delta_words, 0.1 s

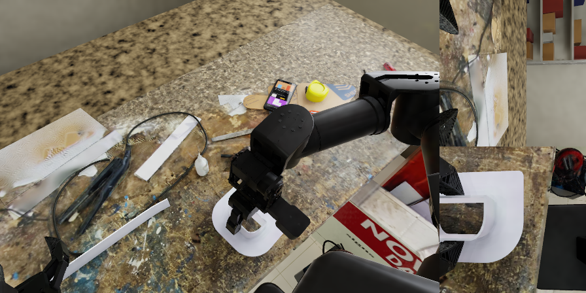R 66 688 234, 0 100 -1, -71 0 -71, 54. L -445 629 154, -59 26 76, 79 1 61, 95. Camera 748, 0 83 56, 100 0 0

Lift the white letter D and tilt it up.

R left 1 up 3 away 2 tipaway 0 close 15
